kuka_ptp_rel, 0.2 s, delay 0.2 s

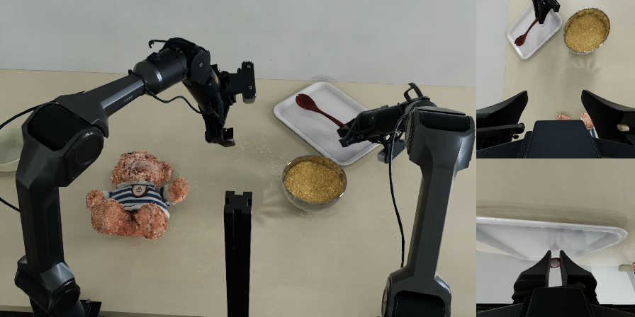R joints -5 130 -85 66 40 76, 517 -244 30, 47 51 -72, -73 68 1, 15. L joints -34 106 -92 -3 56 53, 372 30 193, 30 -27 -91, -95 -11 -29, 99. Camera -410 -42 952, 66 4 -75, 6 -100 0

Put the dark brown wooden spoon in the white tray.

R: PTP_REL {A1 0.07, A2 0.35, A3 0.01, A4 0.62, A5 -0.15, A6 -0.65}
R: GRIP(10.7)
L: GRIP(99.6)
